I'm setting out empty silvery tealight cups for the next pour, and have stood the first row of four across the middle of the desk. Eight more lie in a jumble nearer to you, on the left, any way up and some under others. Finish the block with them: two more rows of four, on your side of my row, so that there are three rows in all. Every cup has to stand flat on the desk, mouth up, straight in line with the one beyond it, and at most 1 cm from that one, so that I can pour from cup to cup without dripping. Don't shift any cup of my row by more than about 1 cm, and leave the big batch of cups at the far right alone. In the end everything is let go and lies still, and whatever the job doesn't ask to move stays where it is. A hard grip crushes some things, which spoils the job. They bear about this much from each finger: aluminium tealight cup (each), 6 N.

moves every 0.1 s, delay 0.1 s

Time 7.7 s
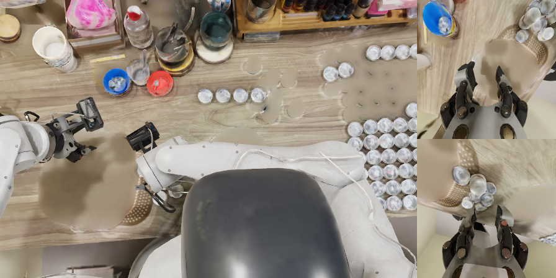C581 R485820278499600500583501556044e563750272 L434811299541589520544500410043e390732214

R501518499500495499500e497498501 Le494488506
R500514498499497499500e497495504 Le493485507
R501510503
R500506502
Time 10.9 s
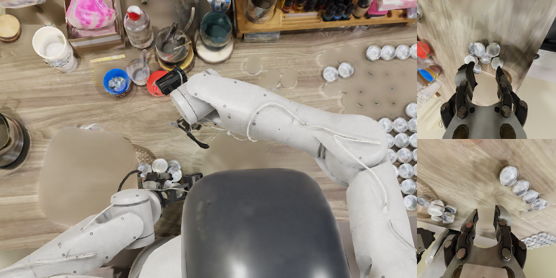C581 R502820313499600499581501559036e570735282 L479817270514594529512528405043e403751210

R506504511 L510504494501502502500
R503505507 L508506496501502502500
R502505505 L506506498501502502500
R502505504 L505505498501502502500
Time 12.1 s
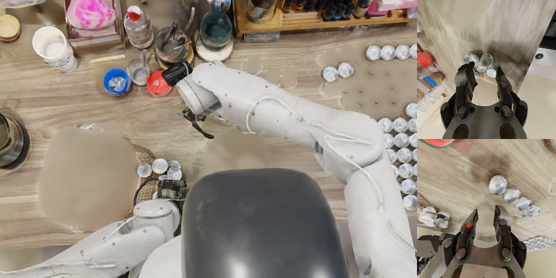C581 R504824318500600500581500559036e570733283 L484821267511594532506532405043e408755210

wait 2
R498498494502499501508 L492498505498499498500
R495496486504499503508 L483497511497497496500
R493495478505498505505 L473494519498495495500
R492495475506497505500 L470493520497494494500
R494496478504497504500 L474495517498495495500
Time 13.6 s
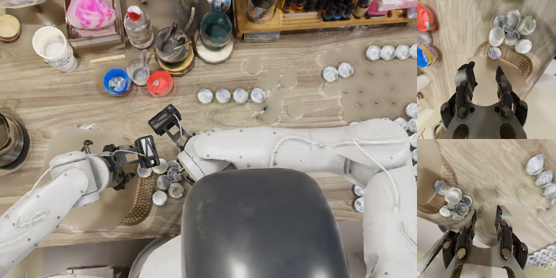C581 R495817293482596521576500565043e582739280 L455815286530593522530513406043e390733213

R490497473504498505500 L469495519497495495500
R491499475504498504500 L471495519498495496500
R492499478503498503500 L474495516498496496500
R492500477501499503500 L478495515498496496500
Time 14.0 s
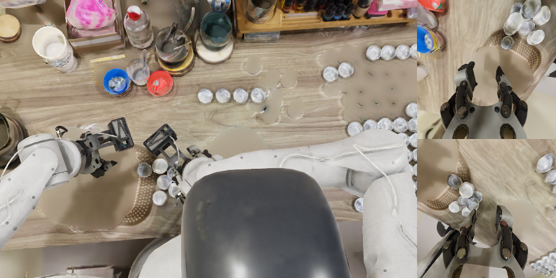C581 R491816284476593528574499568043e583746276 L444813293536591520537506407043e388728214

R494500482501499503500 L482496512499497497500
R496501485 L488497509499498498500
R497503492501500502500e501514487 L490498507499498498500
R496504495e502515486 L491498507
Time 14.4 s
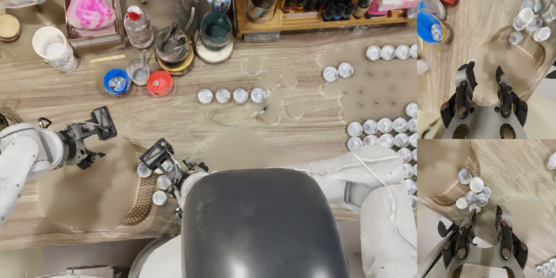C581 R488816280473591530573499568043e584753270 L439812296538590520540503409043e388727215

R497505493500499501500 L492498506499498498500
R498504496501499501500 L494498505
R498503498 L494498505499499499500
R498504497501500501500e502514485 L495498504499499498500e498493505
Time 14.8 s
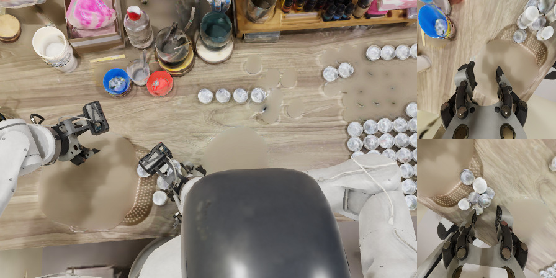C581 R487817278471591531572500569043e584758266 L436811298540590519542501409043e387727216

R497504498e502517481 L494499505e497492505
R499504495499501501500 L494500503
R501502498 L498500501
hold
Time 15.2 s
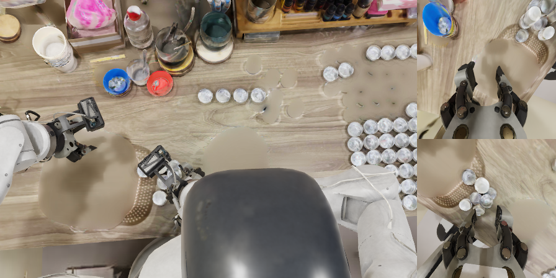C581 R487819277470590532572500569043e584761262 L434811299541589519543500410043e387725217

hold
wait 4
R497507502
R496512504
R497512503
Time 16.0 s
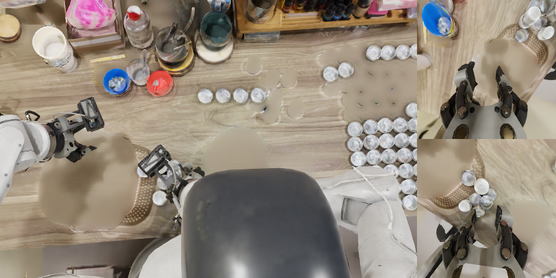C581 R486821278470590532572500569043e584762260 L434811299541589519543500410043e387725217

R497509502e497512484
R497508502e497513482
R498510499
R498508500
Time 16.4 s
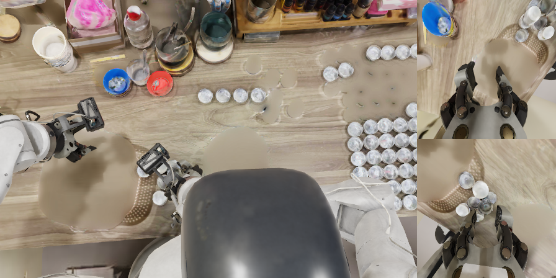C581 R485824279470590532572500569043e582766256 L434811299541589519543500410043e387725217

R498506502
R498506502e497508488
R498506502e497509486
R499506498
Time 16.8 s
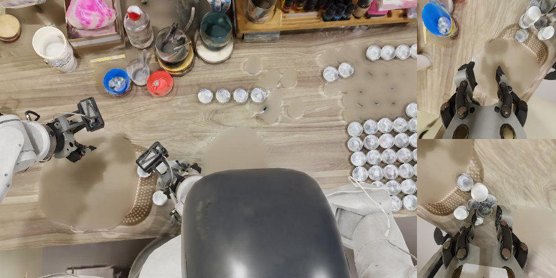C581 R484826280470590533572499569043e582767253 L434811299541589519543500410043e387725217

R499504499
R499502500500500500495
R499501500500500500495
R500500500500499500493
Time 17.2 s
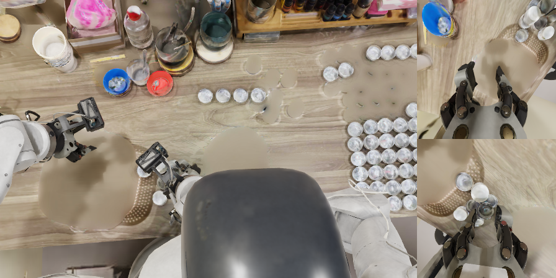C581 R484827280470590532572500569039e581768252 L434811299541589519543500410043e387725217

hold
hold
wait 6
R500492500 L509500494501501502500
R501483501 L517501488503502504500
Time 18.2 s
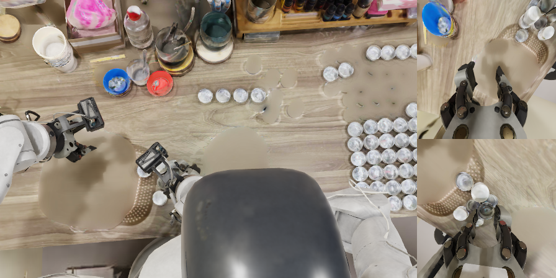C581 R484826280470590532572500570037e582768252 L435811299539590520543502410043e387725217

R506480510500501500500 L526503479503504505500
R511482519e508497504 L530504476503504506500
R512486519e508498501 L527503479502504505500
R514492522500502500500 L528503478502504504500
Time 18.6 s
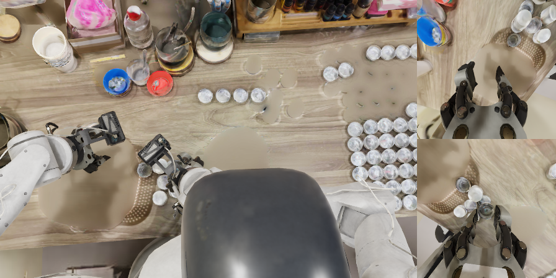C581 R487819285470590532572500569037e584766255 L445812292533592523538509408043e387724215

R518497527 L529503478504504505500
R520498532500502500500 L532504476503504504500
R521501532500503500500 L532504477502504504500
R521503532 L533503477503504505500
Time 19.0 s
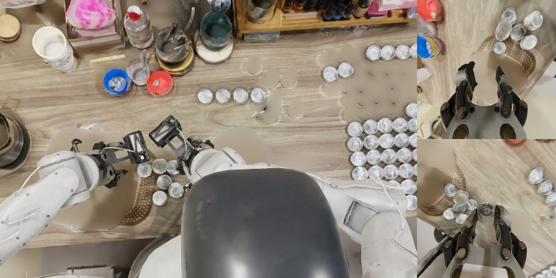C581 R493818296469590532573501568037e588764256 L455814284526593526532518407043e389729213

R521504531 L532503478503504504500
R520506532500503499500 L533503478503504504500
R520508533500503499500 L532504478503503505500
R519508531 L533503478503503504500
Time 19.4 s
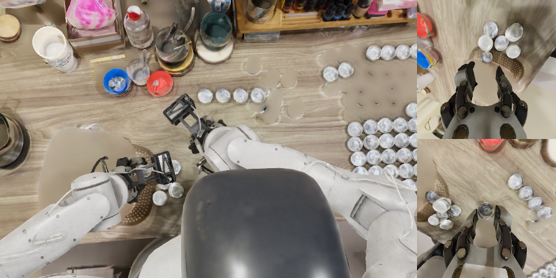C581 R501820309470590532574501567037e591763257 L467815276519593530525525407043e394738211

R514509523 L531504481503503503500
R507509515501502500500 L528505483502503503500
R504509509 L524504486502503503500
R502508507 L520503489502502502500
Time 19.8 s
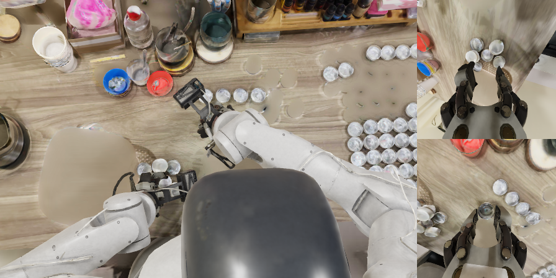C581 R504823316471589534575500566037e592762258 L477817270514593534519531407043e400748210

R501506505 L515502490501501501500
R500503503 L511504494501501502500
L508506496
L507506497500501501500
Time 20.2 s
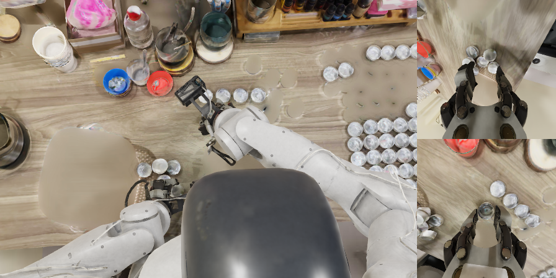C581 R505824317471590534576500565037e592762258 L482819268513593535517533407043e405752209

L505505498501501502500
L505504499
L506505498501501501500
L505504499
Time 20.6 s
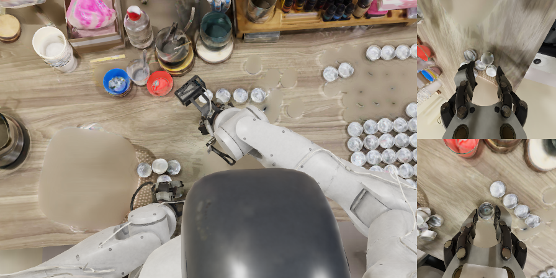C581 R505824317471590534576500565037e592762258 L484821267511592537514535407043e407754209

L503503498
L501500500e504503496
Le504503496
hold
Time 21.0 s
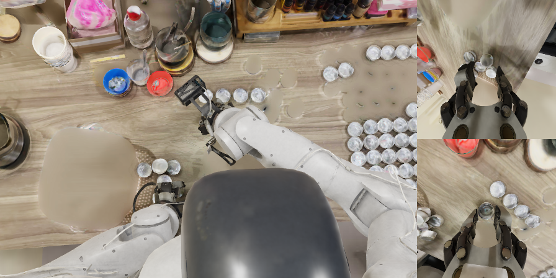C581 R505824317471590534576500565037e591762258 L484821267511592537514535407043e408755208

hold
hold
R499506502 L502508502
R497512504 L503515505499500499500
R497514503 L501517507
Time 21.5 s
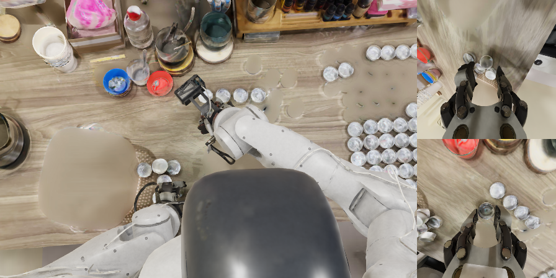C581 R504826319471589534576500565037e590762258 L485824268512593536514534407043e409756208

R497514501 L501515508499500499500
R497511501 L501512506
R498509500 L500510505
R498506500 L500506504
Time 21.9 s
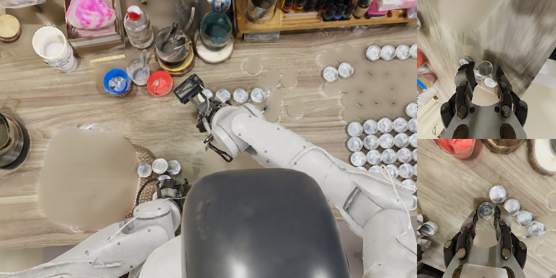C581 R503830320471589534576500565037e588763258 L486830270513593535515533407043e410757209

R499504499 L500503503
R499503498499500499507 L500501502501501500495
R500502498499500499507 L500500501501501500495
R500501499500500500505 L499501500500500500492
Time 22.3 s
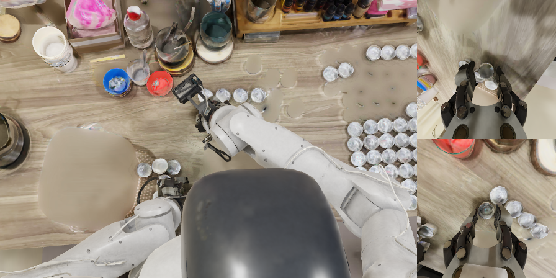C581 R503831320471590533576500565042e587763258 L486830270513592536514534407039e410758209

L499500500500500500494
hold
hold
hold
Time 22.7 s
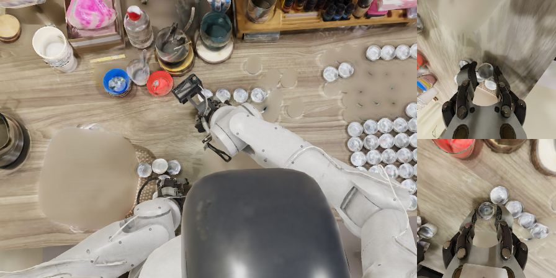C581 R503831320471590534576500565043e588763258 L486830270513592536514534407035e410757209

hold
R501497498 L500496500
R502494497 L500492500
R503490496498499504500 L501487501501501496500
R504487496496499509500 L502483502503502491500
R506483497494499513500 L501480505504503487500
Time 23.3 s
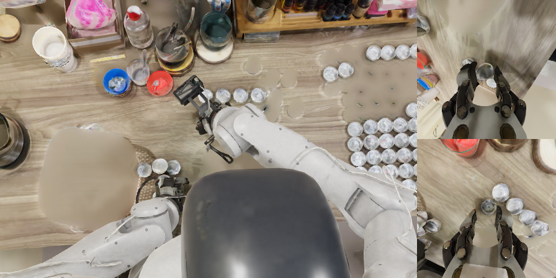C581 R503828318465589530575507566043e591763257 L487825271520590537515535408035e406754209

R506481496492499516500 L502478507505503485500
R507481496492500517500 L501478510506503485500
R508481496493500517500 L502478509505504484500
R507481496493499517500 L502479511505503484500
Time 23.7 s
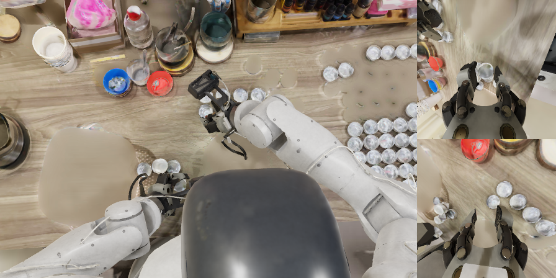C581 R504819315444580518568533565043e599763253 L489816274543580542519538409035e397744208

R507481497493499517500 L502479512506503485500e486479497
R507481497492500516500 L502481511505503485500
R507482496492500516500e506504487 L501482512505503484500
R507482496492499516500e504504488 L501482513505503484500
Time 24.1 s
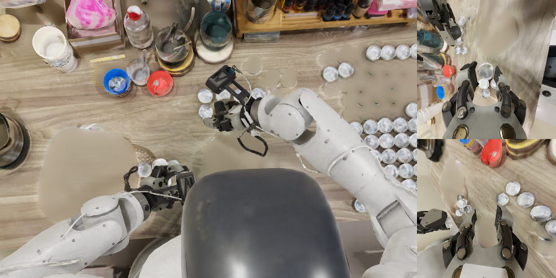C581 R505811312425565508555556562043e604764248 L492806279564562545524540412035e392736208

R506483496492499517500 L502483513505503485500
R506482497492500517500 L503482514506503485500
R507483496491500516500 L503482515506503484500
R506483496492499516500 L503482516505503484500
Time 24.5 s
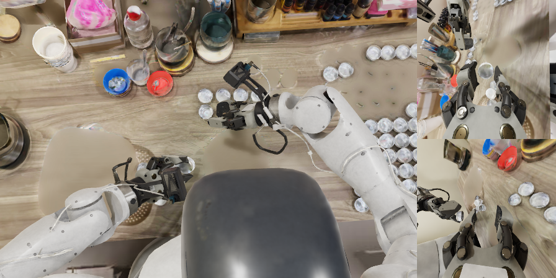C581 R506803310412547500540573556043e606765245 L494799283577544546528541413035e391734208

R505482496492499516500 L504481516505503484500
R505482496492499517500 L504481517506503484500
R504482495492499517500 L504481517506503484500
R503483495492499516500 L505481517505503484500
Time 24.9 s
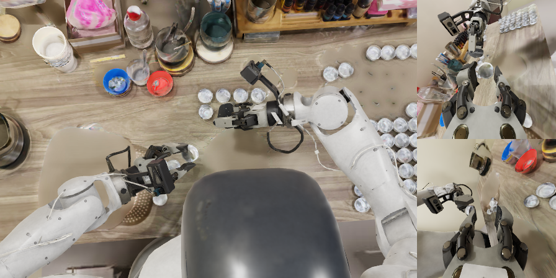C581 R508793307402521493516588545043e605766243 L496790290588517543534540415034e394740210

R502482495492499517500 L506481516505503484500
R502481495492499517500 L507482516506503483500
R502482495491499517500 L507482516506503483500
R501481494492499517500 L507483517505503484500
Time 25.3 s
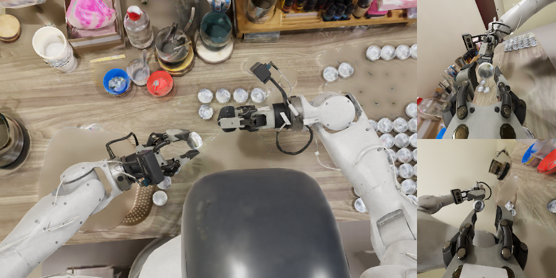C581 R509785304401495490492594534043e602768241 L499781295592491539540538416034e401748214

R499482493492499517500 L508483517505504484500
R497489495494499512500 L507489513504503488500
R496496497496500508500 L506495509503501492500
R497496498497500507500e500498505 L505497506502501494500
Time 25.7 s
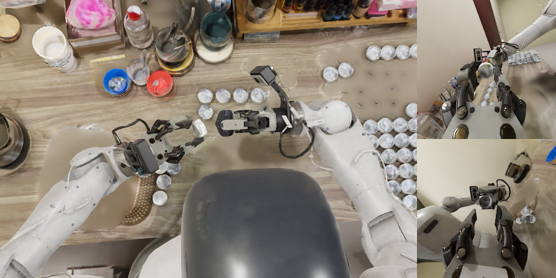C581 R509779302403476490474593525043e599769240 L501776300590472534543536417034e407755219

R497497498497500506500e503497506 L505497505502501495500
R498501499 L503498504501501497500
L502500502
hold
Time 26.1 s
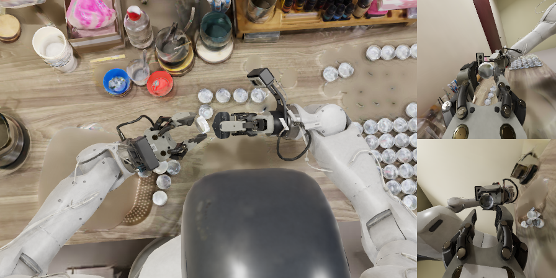C581 R508779301405471490469592523043e599769241 L502776301589468533544535417034e410757221

hold
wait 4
R493498500501499499500
R486497499
R483495498501499498500
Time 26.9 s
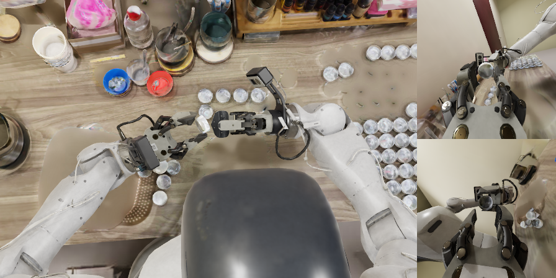C581 R506778302405472490470593524043e599769242 L502776301589468533543535417034e410758221

R485495497
R490495498
R493497498e502497506
R496498499501499500495e503496506
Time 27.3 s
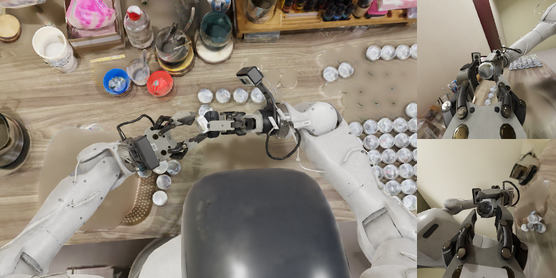C581 R501777301404473490471593524043e598769243 L502776301589468533543535417034e410758221

R499500499501499499495
R501501500500499500494
hold
hold
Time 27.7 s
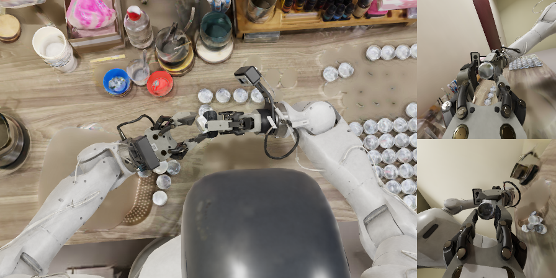C581 R501777301404473488471593524038e598768244 L502776301589468533543535417034e410758221

hold
hold
L499499500500500500508
L499499500500500500508
L500500500500500500506
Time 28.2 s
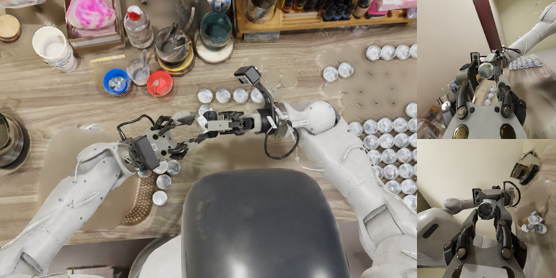C581 R501777301404473488471593524038e598768244 L502776301589468533543535417041e410758221

hold
hold
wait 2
R502500502 L496500498
R505500503 L492499495
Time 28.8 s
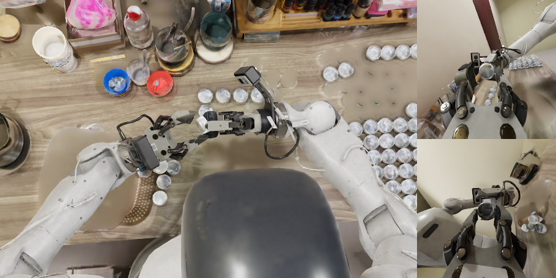C581 R501777301404473488471593524038e599768244 L502776301589468533543535417042e409757220

R509503506503501495500 L485502494497499503500
R511506508505502491500 L481505494495498507500
R513509510506502487500 L476509495493498511500
R512513509507502484500 L474511496491498512500
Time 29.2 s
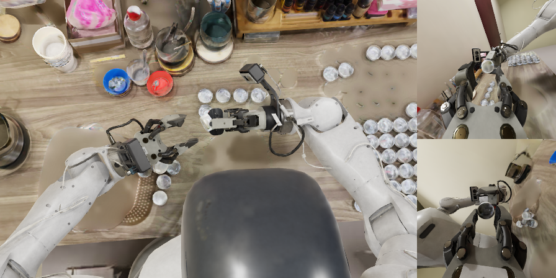C581 R504780303402482488480594528038e601767245 L496777299590475536543533416042e404752217

R511515508508502483500 L473512497490497513500
R509516506509502483500 L474513497490498513500
R508516506509502483500 L475513498490498513500
R508516505508502483500 L474514499490497513500
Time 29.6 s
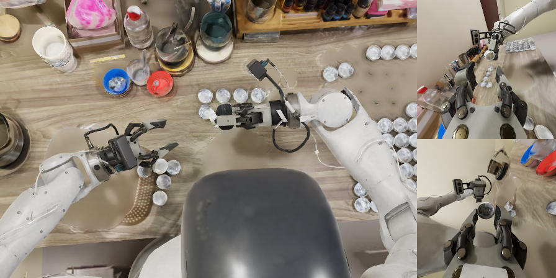C581 R508788307401512491507591541038e608763246 L484783299591501542540528413042e394740214

R507517505508502483500 L474514498490498513500
R506517505508502483500 L475514498490498513500
R506517505508502484500 L475513500491498513500
R506517504508501484500 L475514499490498513500
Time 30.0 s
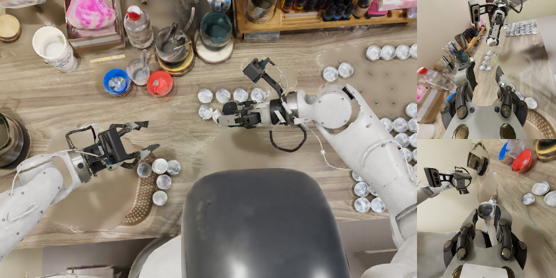C581 R510795309406534497528583549038e612760246 L474788299588521543539523411042e389730213

R505517504508501483500 L474514500490498513500
R504516505509502484500 L475514499490498513500
R504516504509502484500 L475514500491498513500
R504518503508501483500 L475514500491498513500
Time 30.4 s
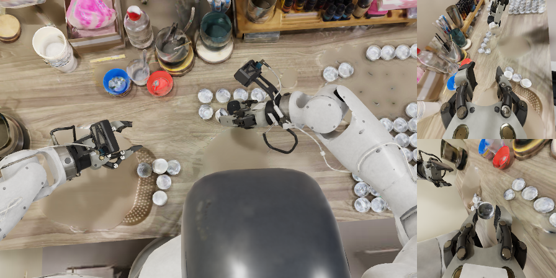C581 R513805311419559506551564557038e614758248 L462795298579545541538515409042e385720214

R503516504508501484500 L474514501490497513500
R502516504508502484500 L475513502491497513500
R501517503508501484500 L475512502491498513500
R500516502508501484500 L475512502491498513500
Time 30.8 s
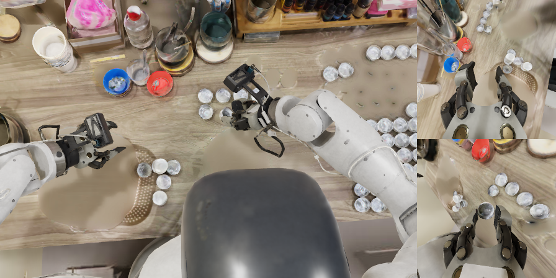C581 R516813314436576516566543562038e613758250 L452802298567565535539508408042e384716216

R500517503507501484500e487505506 L474512504491498513500
R498515502507500485500e486506506 L476512503492498511500
R497509501504500491500 L486506504496498507500
R497508500503500493500 L489506503496498506500
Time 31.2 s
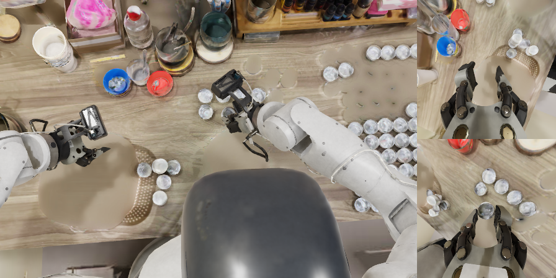C581 R516819315453585524574523564038e609759252 L443806299555578529541505409042e384716217

R500509504504501492500 L488507501495499506500
R499508501504501493500 L488506502495499506500
R499506501503501494500 L490505502496499505500
R499505500502500495500 L494503502498499503500
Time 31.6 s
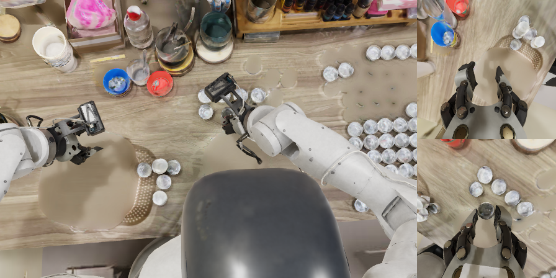C581 R517823316463588529577511563038e606759254 L438809299548584523542501409042e385718218

R499504502502500496500 L494503501498499503500
R499504502502500495500 L494504500497499504500
R499504502503500495500 L494504501497499504500
R498504502503500495500 L494504501497499504500
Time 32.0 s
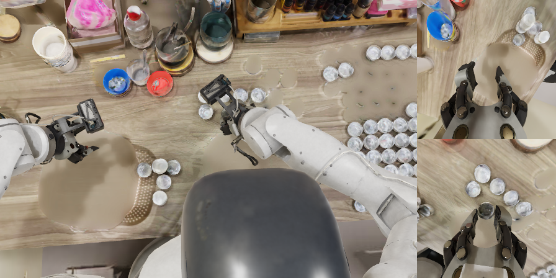C581 R517824317469589533577504563038e603759256 L436810299543588521543500410042e385720219

R499504501502501496500 L495503501498499503500
R498501500 L498501500
hold
hold
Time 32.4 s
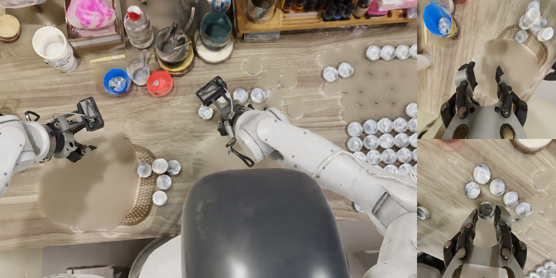C581 R516825317472590534578500563038e601760257 L435811299541589520543500410042e386721219

hold
R498506503
R496511505500500499500
R496513505
R495512504500499499500
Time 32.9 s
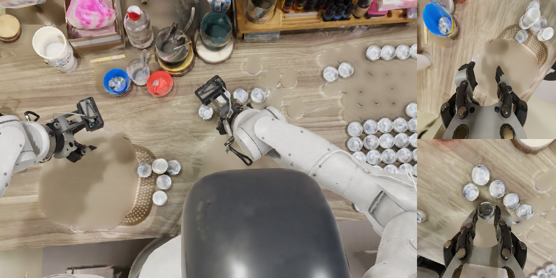C581 R515829318473590534578499562038e599760257 L434811299541589520544500410042e386720219

R497510504
R497507503
R498504502
R498502501
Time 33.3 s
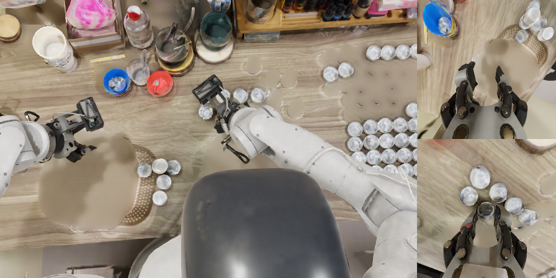C581 R515832319474590534578499563038e597761258 L434811299541589520544500410042e386720219

R499501500501500500506
R499501500501500500506
hold
hold
